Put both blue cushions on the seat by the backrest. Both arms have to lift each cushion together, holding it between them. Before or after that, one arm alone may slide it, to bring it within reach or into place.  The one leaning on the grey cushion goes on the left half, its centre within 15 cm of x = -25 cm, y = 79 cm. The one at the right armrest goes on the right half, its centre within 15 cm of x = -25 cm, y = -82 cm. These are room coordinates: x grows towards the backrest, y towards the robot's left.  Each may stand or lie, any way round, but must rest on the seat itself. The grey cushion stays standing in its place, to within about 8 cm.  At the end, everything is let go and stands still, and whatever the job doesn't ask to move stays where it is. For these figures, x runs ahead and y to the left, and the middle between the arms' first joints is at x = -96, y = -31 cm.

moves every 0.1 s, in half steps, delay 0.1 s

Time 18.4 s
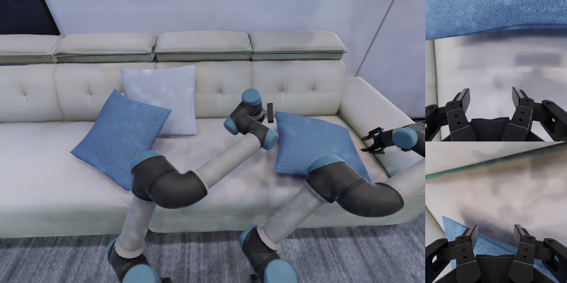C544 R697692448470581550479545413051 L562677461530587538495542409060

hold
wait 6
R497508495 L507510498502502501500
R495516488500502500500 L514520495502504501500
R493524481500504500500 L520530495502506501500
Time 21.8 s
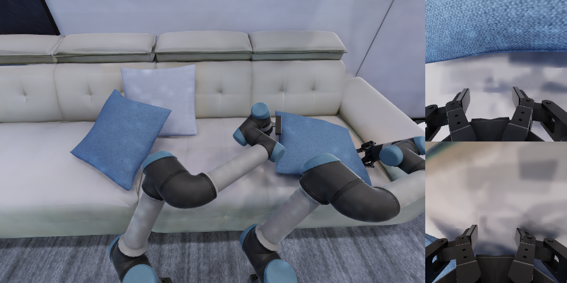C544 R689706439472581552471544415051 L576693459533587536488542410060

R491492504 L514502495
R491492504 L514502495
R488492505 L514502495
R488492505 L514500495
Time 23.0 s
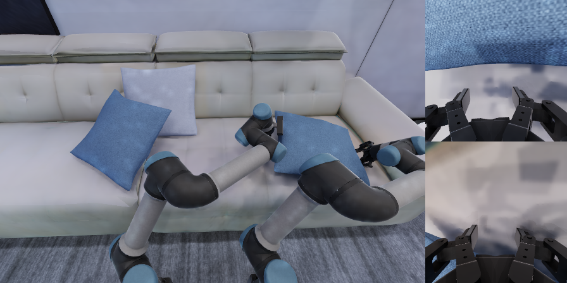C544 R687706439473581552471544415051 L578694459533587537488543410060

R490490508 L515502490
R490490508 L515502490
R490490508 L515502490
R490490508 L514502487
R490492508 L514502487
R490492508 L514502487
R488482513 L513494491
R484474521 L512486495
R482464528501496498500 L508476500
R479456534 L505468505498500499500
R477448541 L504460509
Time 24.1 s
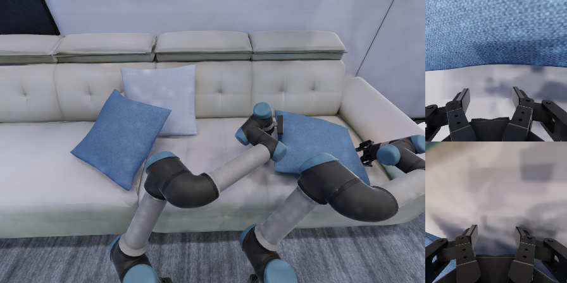C544 R686704440473581552471544415051 L577692460533587537488543410060

R476446545502494501500 L501454511498498499500
R473438553502494501500 L498448514
R472434557502492501500 L497442518501498498500
R470424565502492501500 L494432521501496498500
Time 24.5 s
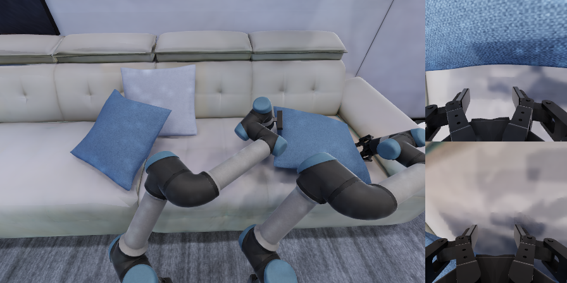C544 R685699443473581551473545415051 L576687463532587537490542410060

R466418572502492501500 L491424525
R464406579502490501500 L488414530501494498500
R460398587502490501500 L486404536498494499500
R466416572502492501500 L491424527
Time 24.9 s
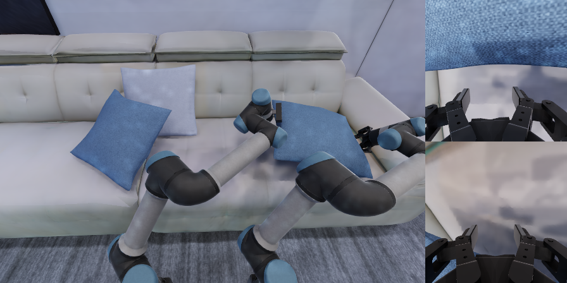C544 R683690450471581551475545414051 L573678467531587538492543410060

R472438552502494501500 L498446516
R476460535 L503470505
R479476523 L509486498
R483484516 L512494495
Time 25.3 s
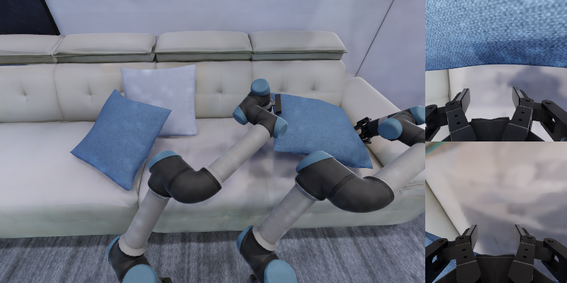C544 R681683456470581550477545414051 L571671470530587539494542409060

R484488514 L512498493
R484490512 L513500491
R484490512 L513500491
R484492512 L515502491
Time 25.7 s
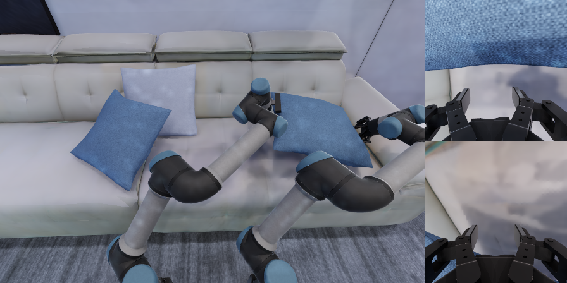C544 R681682457470581550477545414051 L571670471530587539494542409060

R482496522 L511506499
R479502532 L507510506
R474506543500496500500 L503516513501500498500
R473508549 L501518519
R472510552 L500520523
R471510554502494501500 L500522525
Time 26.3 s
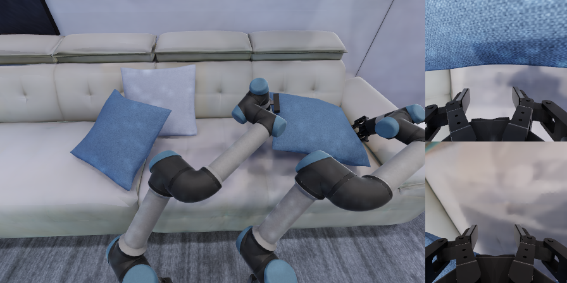C544 R680684460470581550477544413051 L570671473529587539495542409060

R471512554 L500522525501500498500
R472510550 L501520521
R472512550 L501520521
R472512550 L501522521499500498500
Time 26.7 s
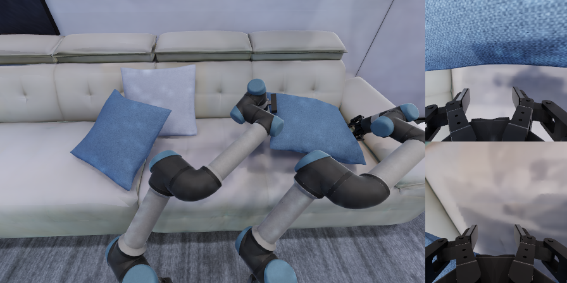C544 R678686465469581549478544413051 L568674477529587539495542410060

R472514550502496501500 L501524521
R472516550 L500524523499500498500
R472516550 L500524523
R472516552502494499500 L500524523501500498500
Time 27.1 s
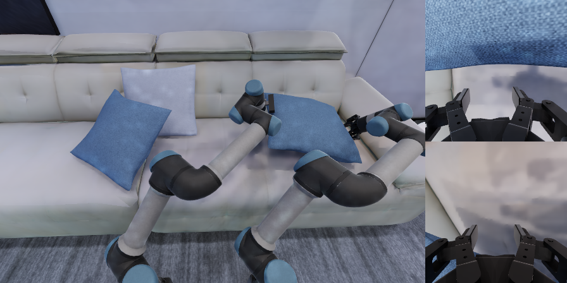C544 R676689469469581549479544413051 L566677480529587539496542409060

R472516552 L500526523
R473514547 L503522519
R477518541 L506526516
R478522536 L507530512501500498500
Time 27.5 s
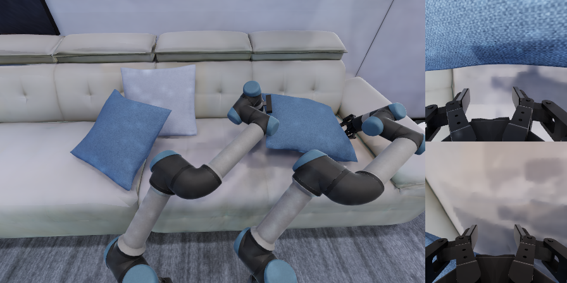C544 R675692474468581549480545413051 L564680484528587540497542409060

R481524532 L510532509
R482526530 L511534507
R481526526 L511534505
R481524524 L512532503
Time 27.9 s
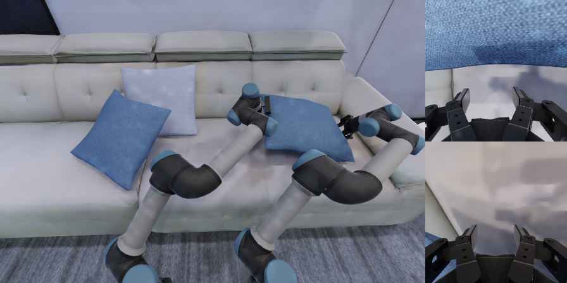C544 R674695477468581549481545413051 L564683486528587540498543410060

R482522522 L512530503
R482520522 L512528501
R482518520 L512526501
R483516518 L513524499
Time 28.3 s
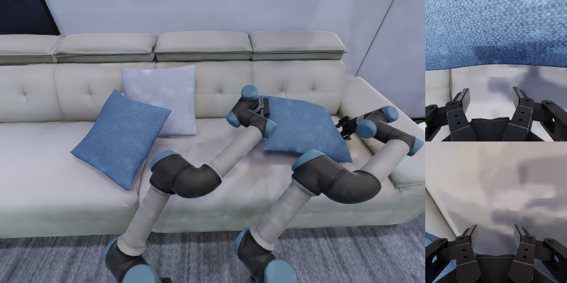C544 R674698478468581549481545413051 L563686487528587540498543410060

R483514516 L513522497
R483514516 L516520496
R484512514 L516520496
R484512514 L516518496
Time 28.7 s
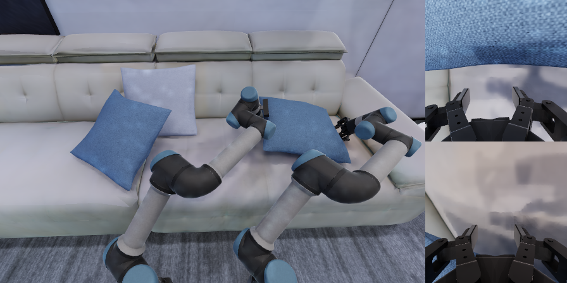C544 R673700479468581549481545413051 L563688488528587541498543410060

R484510512 L514518493
R484508512 L514516493
R484508512 L514514493
R484506512 L514514493
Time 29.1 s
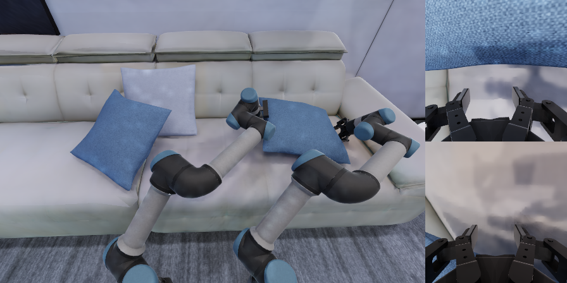C544 R673702480469581549481545413051 L563690488528587540498543410060

R484506512 L514512493
R484506512 L514512493
R484506512 L514512493
R484506512 L516512494
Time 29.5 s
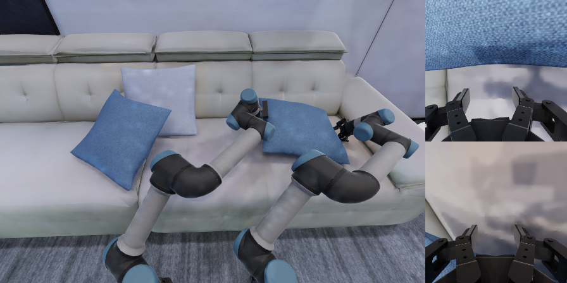C544 R673703480468581549481545413051 L563691489528587540498543410060

R484504512 L516512494
R484504512 L516512494
R484504512 L514512493
R484506512 L514512493
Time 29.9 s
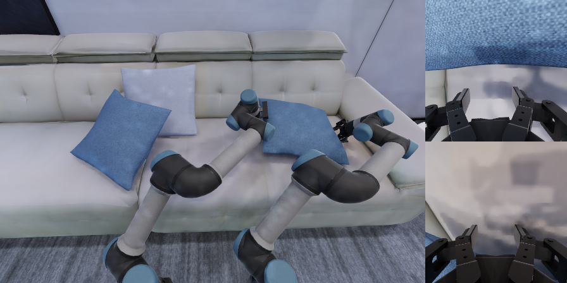C544 R673704480469581549481545413051 L563692489528587541498543410060

R482504512 L515510491
R483502510 L515508491
R485500510 L515508491
R485498510 L515506491
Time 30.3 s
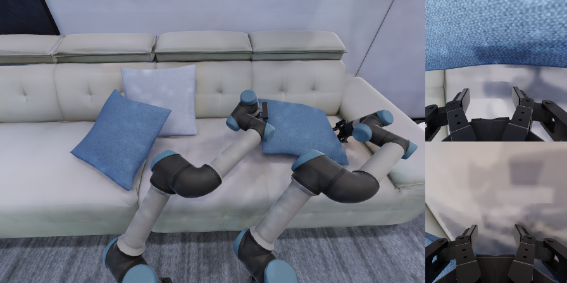C544 R673705480468581549481545413051 L563693489528587540498543410060

R485498510 L515504491
R485496510 L515504491
R485496510 L515502491
R485496510 L515502491
R485496510 L515502491
R495496509 L504502493
R508494508 L491500494
R518492509 L479500492
R519492507 L481496493
